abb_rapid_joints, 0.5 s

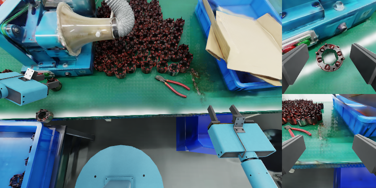R joints 68 -89 75 115 -31 -29 -152, 373 -417 82, 92 1 -38, 1 -100 0, 72. L joints -89 -100 122 -122 12 86 -1, 506 229 57, 59 -27 -76, -41 -91 0, 63. Camera 248 -126 550, 37 -2 -93, -2 -100 1
T_ROB_R: MoveAbsJ [67.8,-89.0,75.0,115.2,-30.5,-28.9,-152.0], vmax, fine, tool0;
T_ROB_R: g_MoveTo 72.0;
T_ROB_L: MoveAbsJ [-89.5,-100.1,121.8,-122.1,11.9,86.1,-1.0], vmax, fine, tool0;
T_ROB_L: g_MoveTo 62.8;

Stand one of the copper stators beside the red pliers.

T_ROB_L: MoveAbsJ [-88.7,-98.7,125.7,-121.0,16.5,85.1,-8.7], vmax, fine, tool0;
T_ROB_L: g_MoveTo 61.8;
